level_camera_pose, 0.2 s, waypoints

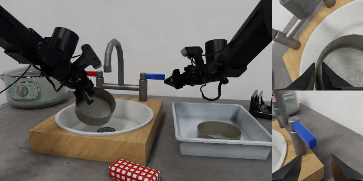R 118 169 759, -67 31 68, 72 3 69, 41. L -137 180 669, 33 57 75, 51 57 -65, 9. Camera 311, 0 26 97, 100 0 0
R530542440433531568572503569041 L466545417533557575551557435009

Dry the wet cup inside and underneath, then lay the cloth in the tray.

R533540437433529568572502570040 L467540413526543587536579450000
